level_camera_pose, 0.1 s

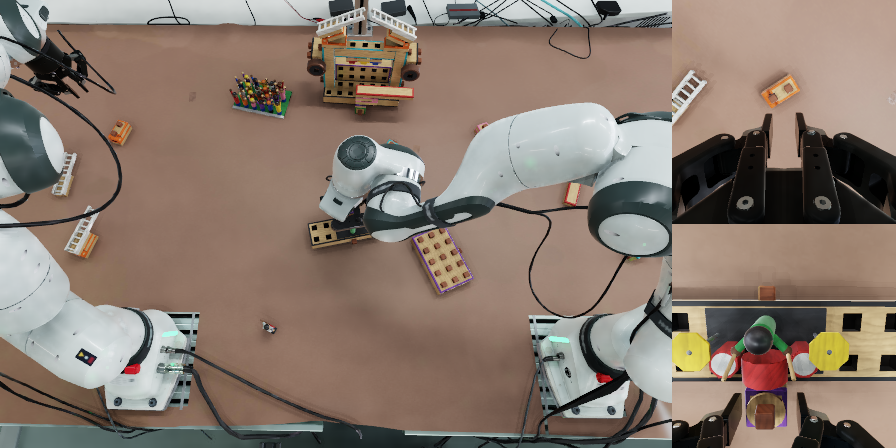R 23 998 391, -3 100 8, -98 -1 -19, 50. L -643 834 639, 0 100 8, 77 -5 63, 23. Camera 1044, -1 95 33, 100 1 0
R506750348497600508402499481050 L339708410500600508577495563023

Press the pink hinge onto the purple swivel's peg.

R506747347496600507402497481049
